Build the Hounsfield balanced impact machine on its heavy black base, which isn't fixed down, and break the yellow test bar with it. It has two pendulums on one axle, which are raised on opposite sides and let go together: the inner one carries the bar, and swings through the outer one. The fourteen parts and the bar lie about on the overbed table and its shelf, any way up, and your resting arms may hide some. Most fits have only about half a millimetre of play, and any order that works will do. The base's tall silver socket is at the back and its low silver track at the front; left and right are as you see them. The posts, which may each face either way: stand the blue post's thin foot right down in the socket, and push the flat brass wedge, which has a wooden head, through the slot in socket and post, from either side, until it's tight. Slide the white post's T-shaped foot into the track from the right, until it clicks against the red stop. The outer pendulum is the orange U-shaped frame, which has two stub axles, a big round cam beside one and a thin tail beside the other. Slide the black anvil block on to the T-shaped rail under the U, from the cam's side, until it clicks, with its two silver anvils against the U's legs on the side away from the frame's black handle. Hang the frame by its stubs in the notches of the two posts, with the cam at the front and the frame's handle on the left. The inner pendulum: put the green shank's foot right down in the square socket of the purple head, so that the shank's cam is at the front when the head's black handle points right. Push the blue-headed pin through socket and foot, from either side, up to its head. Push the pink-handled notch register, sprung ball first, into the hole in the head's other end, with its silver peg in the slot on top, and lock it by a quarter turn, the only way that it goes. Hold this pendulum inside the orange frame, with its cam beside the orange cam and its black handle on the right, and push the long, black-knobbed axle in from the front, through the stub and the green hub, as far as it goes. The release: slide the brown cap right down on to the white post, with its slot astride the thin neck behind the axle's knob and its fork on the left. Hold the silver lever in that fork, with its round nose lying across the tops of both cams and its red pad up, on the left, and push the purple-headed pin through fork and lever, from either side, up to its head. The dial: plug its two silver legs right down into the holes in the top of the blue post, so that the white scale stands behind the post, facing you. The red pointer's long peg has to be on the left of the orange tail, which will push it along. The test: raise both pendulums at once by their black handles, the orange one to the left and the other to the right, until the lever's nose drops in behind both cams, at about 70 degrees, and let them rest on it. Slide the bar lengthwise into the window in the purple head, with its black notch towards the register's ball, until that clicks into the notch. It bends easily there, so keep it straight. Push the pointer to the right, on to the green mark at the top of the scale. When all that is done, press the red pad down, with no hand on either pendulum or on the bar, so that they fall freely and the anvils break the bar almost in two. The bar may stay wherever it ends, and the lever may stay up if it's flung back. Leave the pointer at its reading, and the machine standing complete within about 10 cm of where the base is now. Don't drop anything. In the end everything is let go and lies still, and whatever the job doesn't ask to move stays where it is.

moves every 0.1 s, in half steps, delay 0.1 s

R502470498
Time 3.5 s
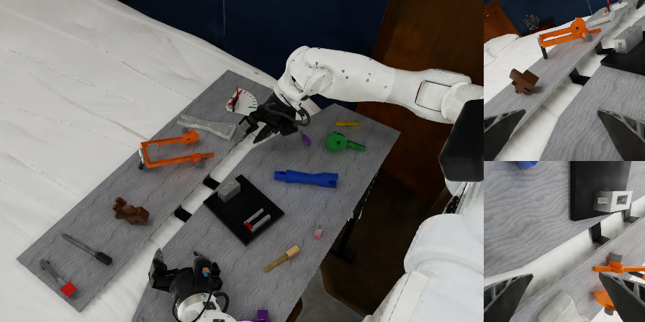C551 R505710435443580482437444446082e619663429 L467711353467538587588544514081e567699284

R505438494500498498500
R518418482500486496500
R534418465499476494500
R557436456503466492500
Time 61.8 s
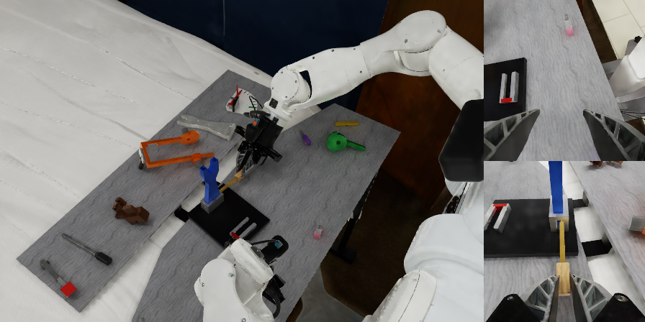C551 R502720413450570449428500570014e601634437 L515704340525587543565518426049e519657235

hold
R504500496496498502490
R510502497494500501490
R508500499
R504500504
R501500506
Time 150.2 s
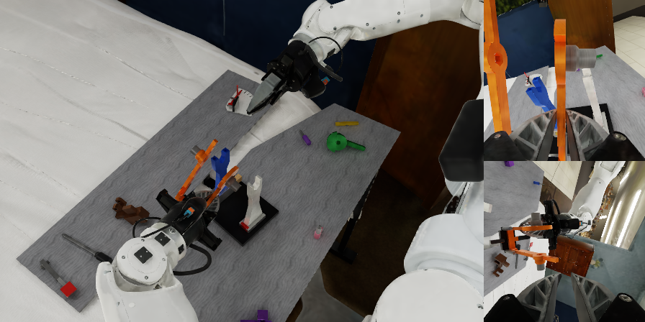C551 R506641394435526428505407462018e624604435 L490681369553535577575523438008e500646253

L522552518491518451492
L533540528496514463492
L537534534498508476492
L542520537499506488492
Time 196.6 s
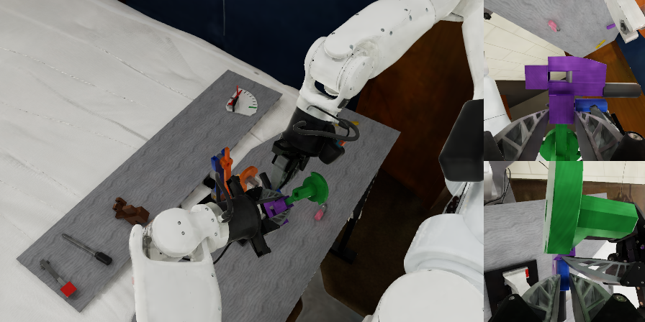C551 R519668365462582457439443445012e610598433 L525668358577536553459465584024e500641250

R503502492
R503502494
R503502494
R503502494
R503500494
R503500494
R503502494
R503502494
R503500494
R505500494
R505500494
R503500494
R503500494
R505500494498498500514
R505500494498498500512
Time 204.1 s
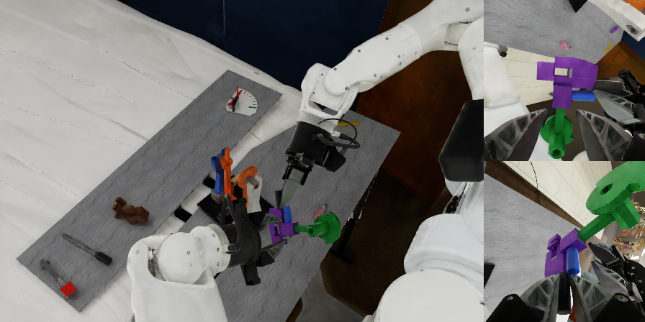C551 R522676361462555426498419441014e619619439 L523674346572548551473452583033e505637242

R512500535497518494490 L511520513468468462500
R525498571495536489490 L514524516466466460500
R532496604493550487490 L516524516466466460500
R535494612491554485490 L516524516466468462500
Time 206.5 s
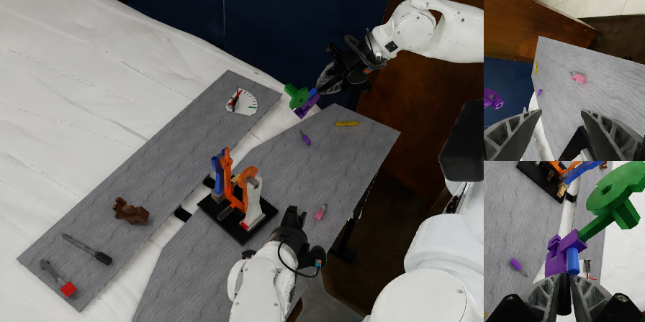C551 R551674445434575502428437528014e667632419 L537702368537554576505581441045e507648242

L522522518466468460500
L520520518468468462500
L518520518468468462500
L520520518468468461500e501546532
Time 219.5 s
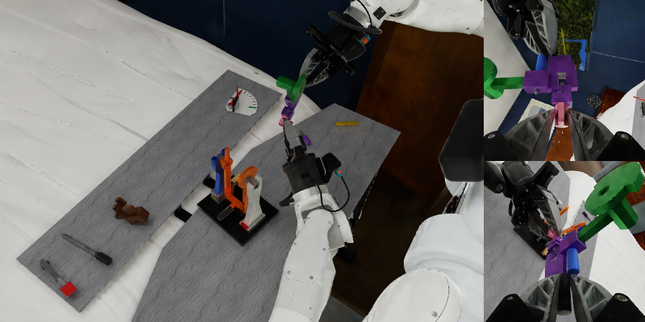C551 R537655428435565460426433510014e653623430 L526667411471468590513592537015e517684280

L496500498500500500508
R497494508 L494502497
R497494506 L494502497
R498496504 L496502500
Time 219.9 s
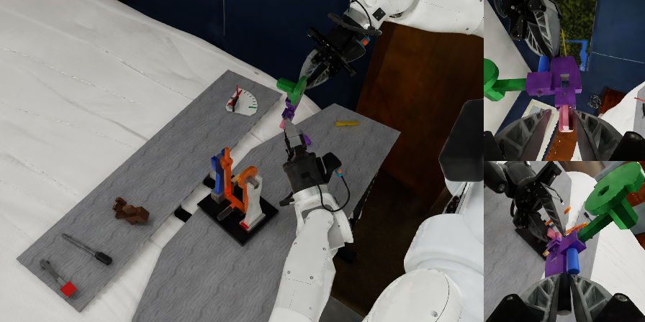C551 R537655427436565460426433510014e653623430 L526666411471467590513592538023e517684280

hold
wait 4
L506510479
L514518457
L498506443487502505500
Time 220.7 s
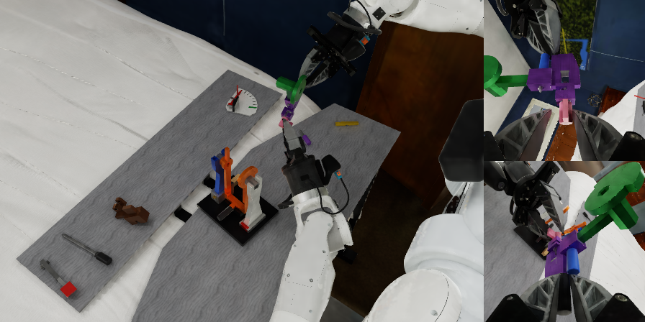C551 R536655428435565460426433510014e653623430 L527668407471467590513592538023e515682275

L472488443477502510500
L437462443466504517500
L421452446458506520500
L405448444455506524500
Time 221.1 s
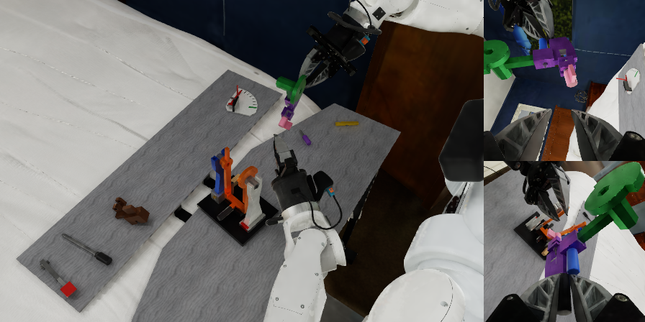C551 R536655428435565460426433510014e653623430 L516666396476490596505599512023e509667260

L401460444451508523500e483380410
L395480443449506525505e502398424
L391496443451504527505
L389512444449506525517
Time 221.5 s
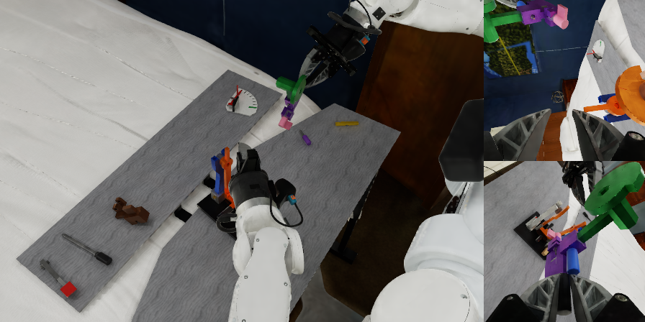C551 R536655428435565460426433510014e653623430 L496664384481524595489596474027e505646245

L383520444447504525515
L383522444449504525516
L387524444449506525509
L387526446449504523505
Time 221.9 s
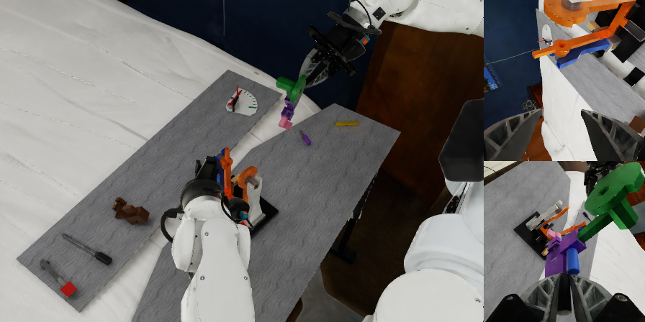C551 R536655428435565460426433510014e653623430 L474671372479556580472575440048e504638243

L391526449449504523500
L396538451452506521500
L402550454452506519500e475520550
L410566457456504518500e477526550
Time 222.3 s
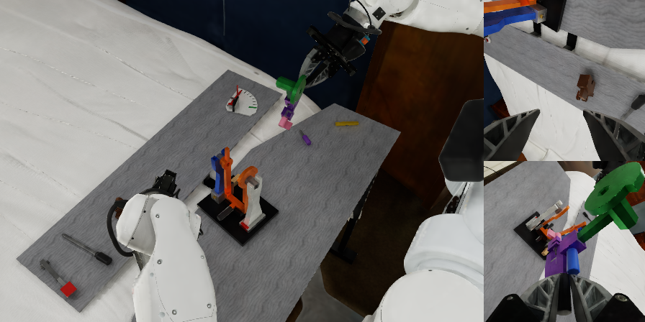C551 R536655428435565460426433510014e653623430 L452679360471578555459542419049e500639250

L418576461460504516500
L422590458458504516500
L425592462460506514500
L441578470469504511500
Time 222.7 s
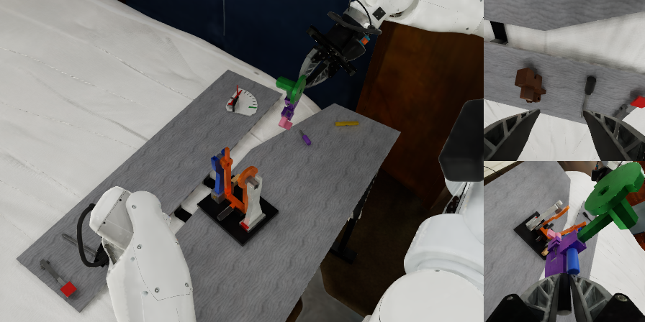C551 R536655428435565460426433510014e653623430 L435696351462587532452511413049e496643259

L454562475475502507500
L481536490485502505500
L496514500
L502502504
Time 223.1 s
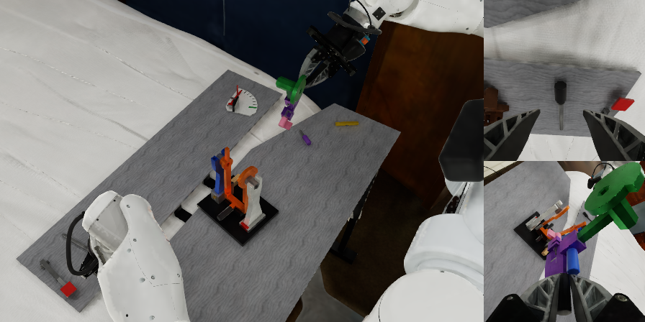C551 R536655428435565460426433510014e653623430 L429703348459588523452500412049e495645264

L504502502
L504502502
L504502502
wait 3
L493522507500502498487
L485544512500502498487
L483558510498500498485
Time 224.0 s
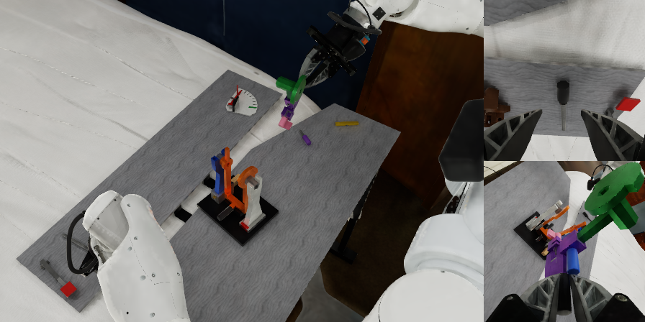C551 R536655428435565460426433510014e653623430 L428707350459588524450500413038e494646266

L481558510500500498492
L483544506
L488532501
L494514501e495492510
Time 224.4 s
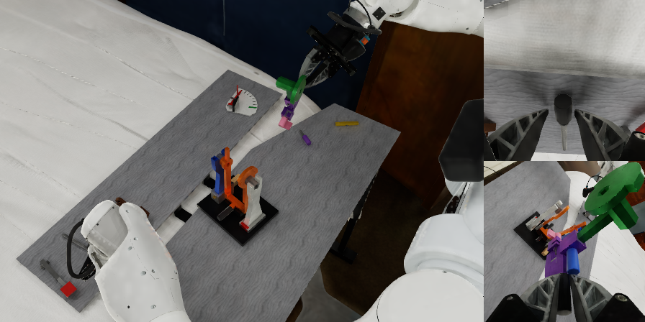C551 R536655428435565460426433510014e653623430 L424716352460589524450501413030e494648271

L498506500e496490504
L496498498
L496500496
L496500496
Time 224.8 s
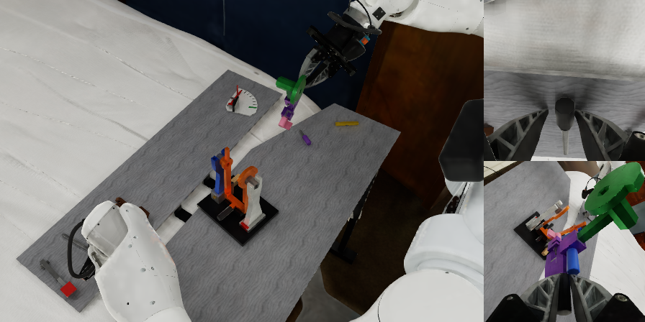C551 R536655428435565460426433510014e653623430 L425717352460589524450501413030e494648272

L496500496
L498500496
hold
hold
hold
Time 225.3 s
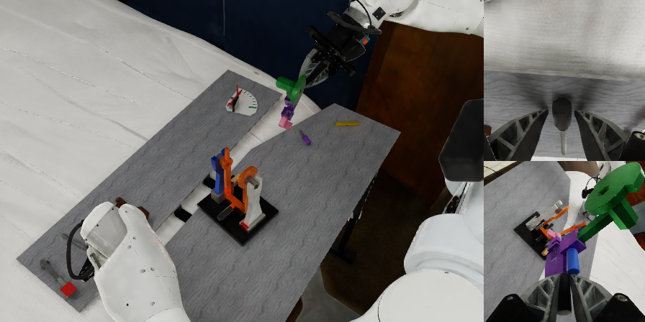C551 R536655428435565460426433510014e653623430 L424717352460589524450501413030e494648271

L500500500500500500469
L500500500500500500469
L500500500500500500482
L500500500500500500483
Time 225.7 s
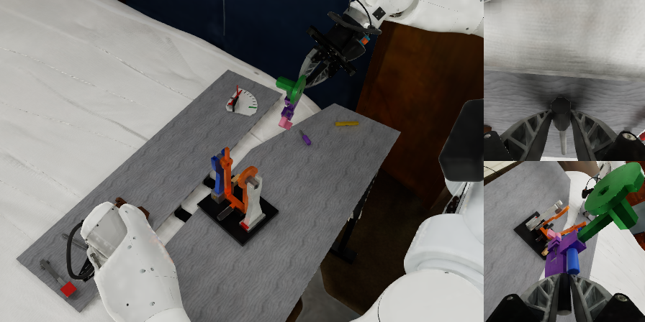C551 R536655428435565460426433510014e653624430 L424717352460589524450501413018e494647271

L500500500500500500483
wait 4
R487534487489506505490 L502482500
R475568473479512512490 L506464499
R476606459471514511490 L535450494508506497490
R472614455468516515490 L566448487515512491490
R473618451469516513490 L595456478517516488490
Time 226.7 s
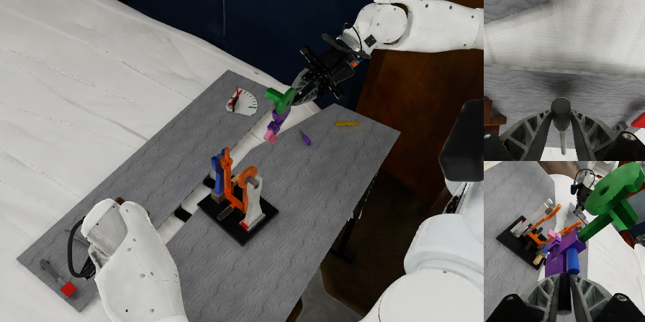C551 R530667423425551459436428527014e653625429 L429710351463589527448505415018e495645265

R473618449469514511490 L611460479520518486490
R471606447473510511490 L617462478522518484490
R473600449477508508490 L617462476524518482490
R479574454483504504490 L619464480524518480490
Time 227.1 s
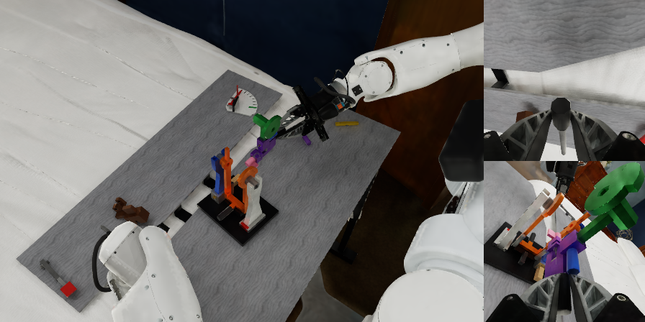C551 R522689415414532461451429550014e646627433 L455701345479586547439526425018e503639245

R484556458490500501490 L620466484526518479490
R491528475 L621468492529518473490
R500514484 L621472492529516471490
R503504494 L621474496532514467490
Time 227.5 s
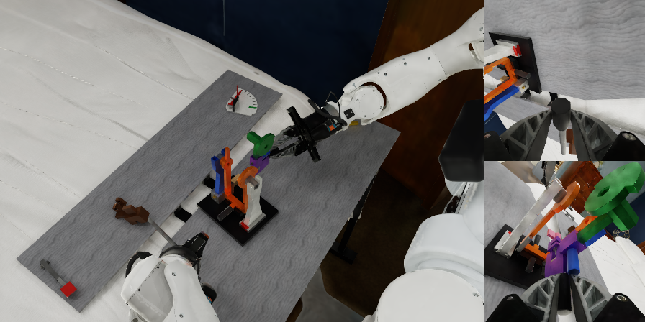C551 R519696411413530460451430553014e639628436 L480694344502575566438552442018e513632232

R503502494 L625478497532514465490
R501502494 L625478499532512463490
R501502494 L625478499532510461490
R500500496 L621480500532504459490
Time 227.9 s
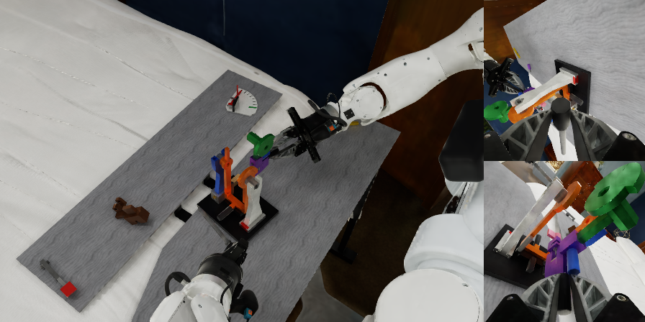C551 R519696410413530460451430553014e638628436 L502688344523556579449576461018e520627227

L620482502532500459490
L611488511535498457490
L600492520535494455490
L581502532533490455490
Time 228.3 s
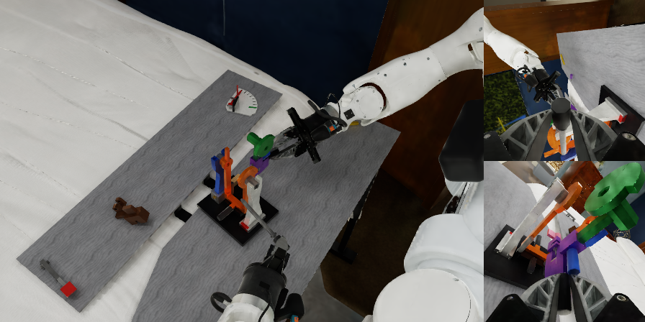C551 R519696410414530459451431553014e638628436 L526684347534521592477596486018e521628226

L568506541531486455490
L546510539524486464490
L533510530519490474490
L514506516509494487490
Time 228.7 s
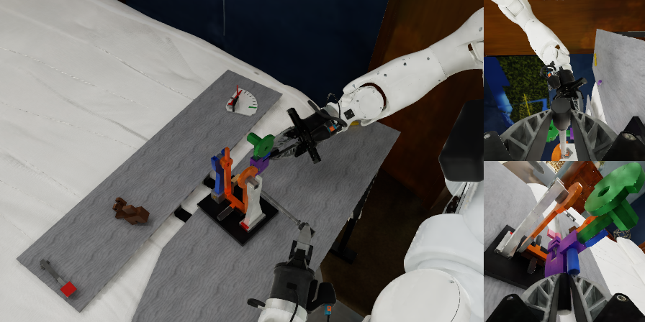C551 R519696410414530459451431553014e638628436 L536684355527495596502600505018e515637231

L508504505
hold
hold
hold
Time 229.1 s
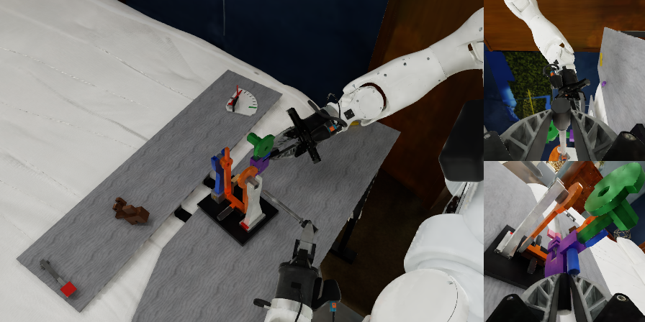C551 R519696410414530459451431553014e638629436 L537685356526494596504600505018e514640233

R493504493
R487508487
R489510487
R491510491
R493510493
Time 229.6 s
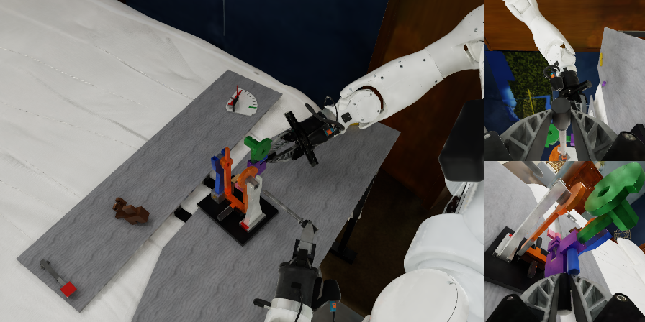C551 R517697408414530459451431553014e636629437 L537685356526494596504600505018e514640233

R493510493
R492510495
R492510495
R492508495
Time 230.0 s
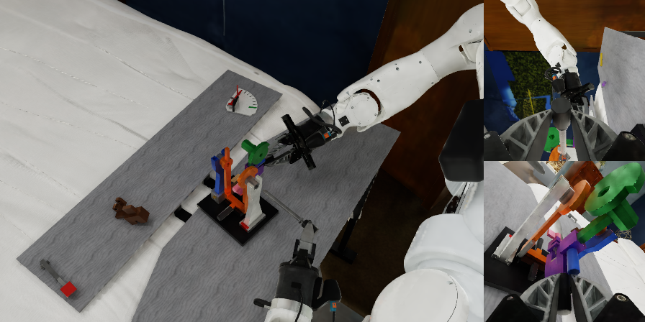C551 R516698406414530459451431553014e634629437 L537685356526494596504600505018e514641233

R496506496
hold
hold
hold
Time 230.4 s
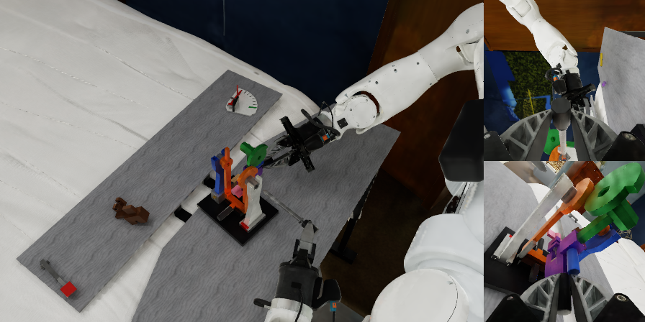C551 R515699406414530459451431553014e631630438 L537685356526494596504600505018e514641233

R491508493
R483516486
R482520480500496500490
R482520478
R482518480
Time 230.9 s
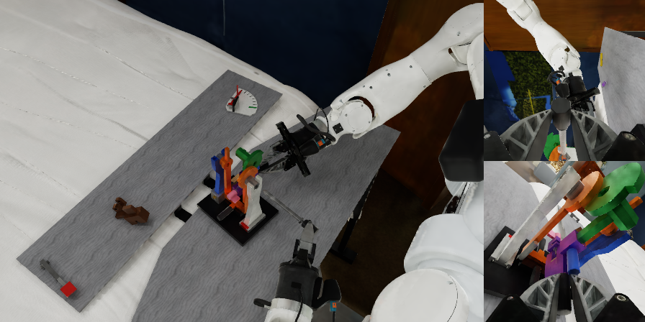C551 R513702403414530459451431553014e628631438 L537685356526494596504600505018e514641233

R484516482
R487514487
R493508491
R494506495
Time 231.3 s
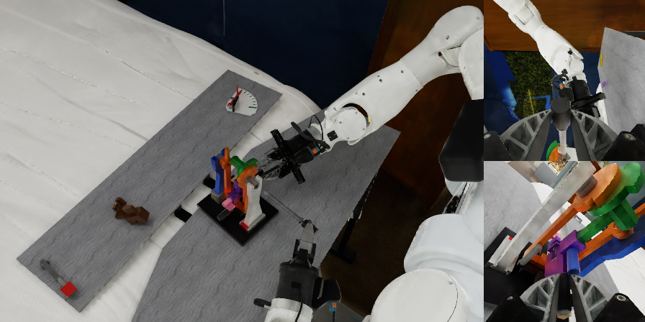C551 R510705400414530458450431552014e623633439 L537685356526494596504600505018e514641233

R492506495
R491508493
R491508493
R493508493
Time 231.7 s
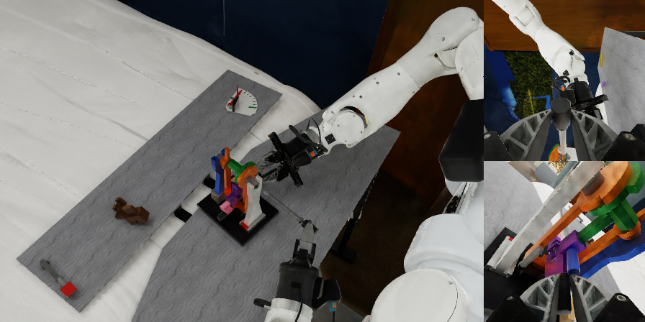C551 R508706398414530458450431552014e621633439 L537685356526494596504600505018e514641233

R494504495
hold
hold
hold
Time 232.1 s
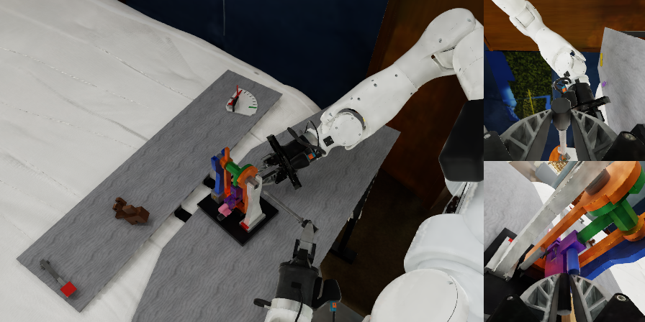C551 R508707398414530458450431552014e620634439 L537685356526494596504600505018e514641233

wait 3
L493500505
L489500511
L487502513500498500490
L487502511
L487502509
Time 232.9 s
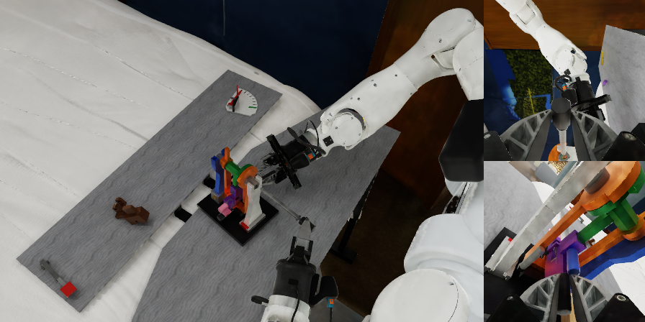C551 R507707398414530458450431552014e620634439 L535685358525494597505600505018e513642234

L487500509
L489500511
L491500507
L496500502
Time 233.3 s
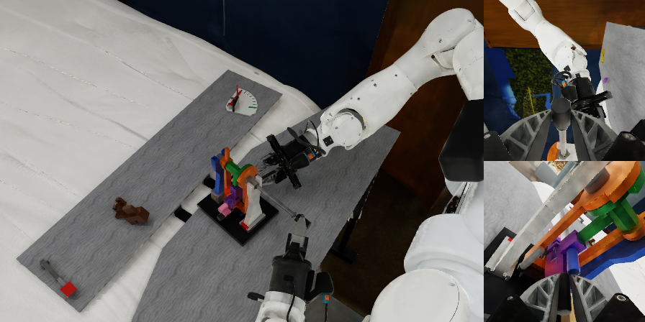C551 R507707398414530458450431552014e620634439 L533685359525494597505600505018e513643234

hold
hold
L485500512
L473500523
L469500531
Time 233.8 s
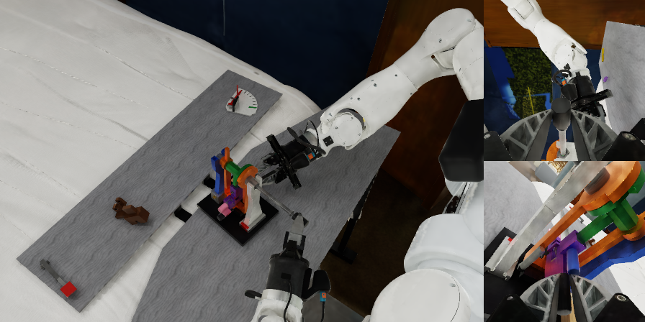C551 R507707398414530458450431552014e620634439 L531685362525494597505600505018e512644236

L469500531
L469500529
L467500529
L467500529
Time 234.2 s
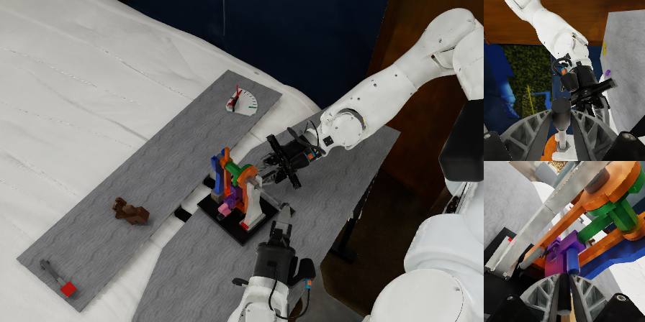C551 R507707398414530458450431552014e620634439 L525685368525494597505600505018e509647240

L467500531
L471500529
L475498524
L480498518
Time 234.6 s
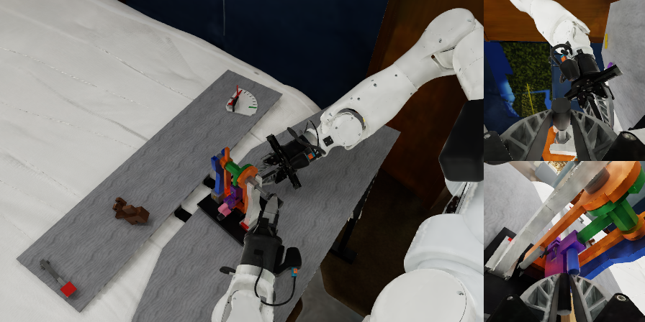C551 R507707398414530458450431552014e620634439 L519685373525494597505600505018e507649243

L487500511
L489500509
L489500509
L487498511
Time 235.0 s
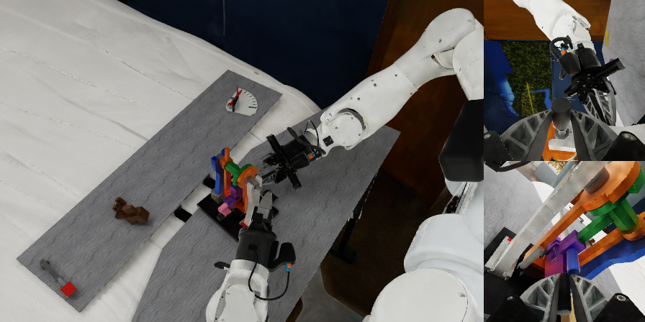C551 R507707398414530458450431552014e620634439 L517685375525494597505600505018e506651245

L489498511
L489500511
L489500509
L491500505
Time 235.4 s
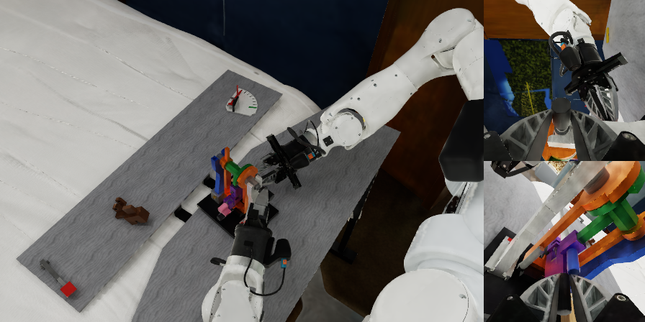C551 R507707398414530458450431552014e620634439 L515685377525494597505600505018e505651246

L496498504
hold
hold
L498498500500498500514
L498498500500498500511
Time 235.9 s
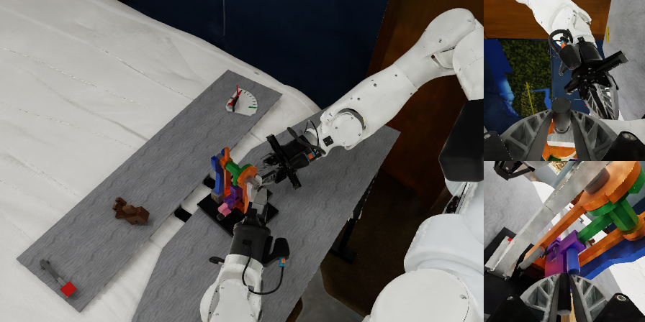C551 R507707398414530458450431552014e620634439 L515685377525494597505600505018e505651247

L498500500500500500508
hold
hold
hold
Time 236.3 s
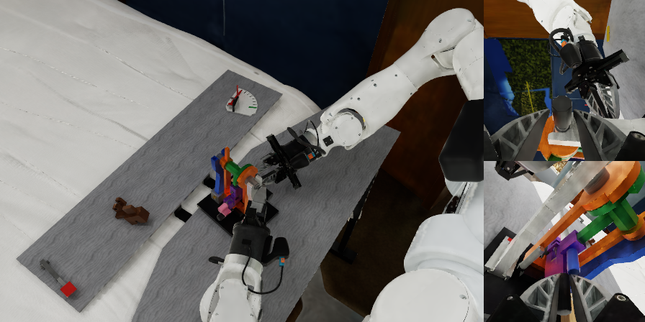C551 R507707398414530458450431552014e620634439 L515685377525494597505600505027e505651247

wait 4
R500500500500500500514
R500500500500500500510
R500502500500500500508
R502504500
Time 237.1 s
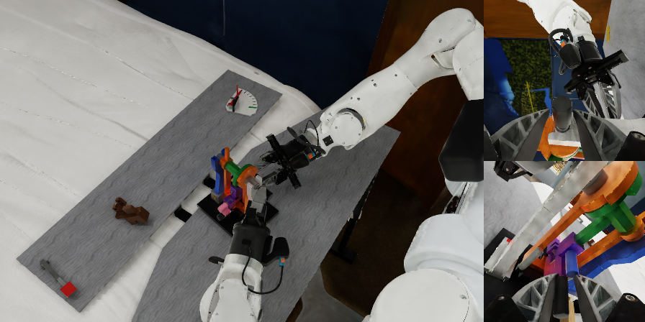C551 R507706398414529458451430552024e620634439 L515685377525494597505600505027e505651247

R502504500
R502504500
R502504502
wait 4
R523492510 L497502488
R544484521 L493502475
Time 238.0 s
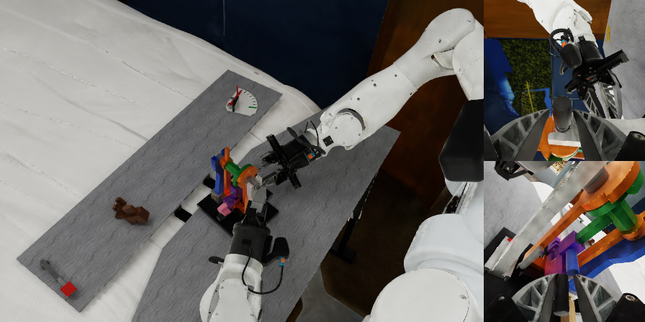C551 R508707398414530458450431552024e621633438 L514685377525494597505600505027e505651246

R534450524508500501500 L492506463
R514422518514496501500 L492506459
R487388505519492506500 L493506467
R472372501523492506500 L495504475
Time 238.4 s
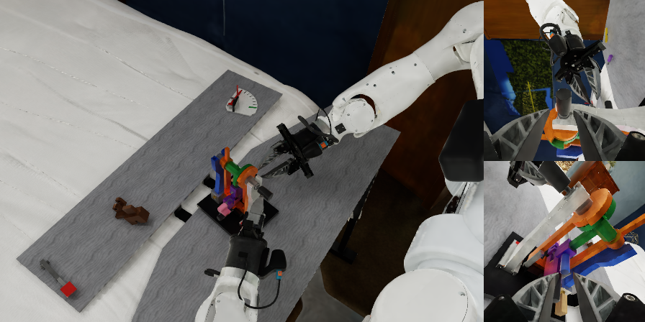C551 R514695400417535457447427544024e631628438 L512685369525494597505600505027e507648242

R463362492525490507500 L497502486
R459358492528490505500 L499502494
R455360487530488505500
R453360483533484507500
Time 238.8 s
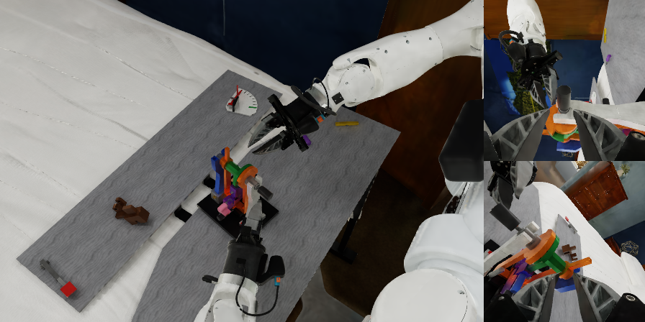C551 R506670398420542458445420526024e632620437 L512685368525494597505600505027e508647241

R450376479537482508500
R446390480540482506500
R436422473546480505500
R429444471552478505500
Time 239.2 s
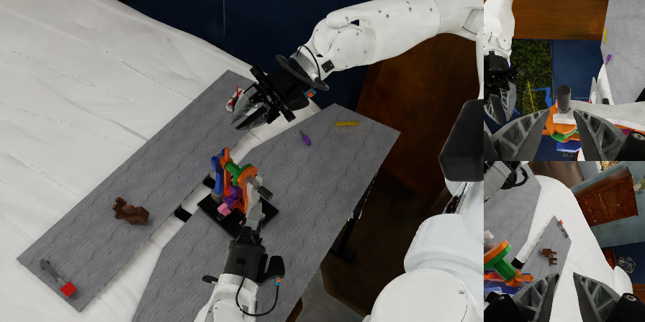C551 R496650395423551461446416495024e621609436 L512685368525494597505600505027e508647241

R425468464558474504513
R422478462560472504513e394450471
R422486460558472502512e395454463
R420488460556472502506
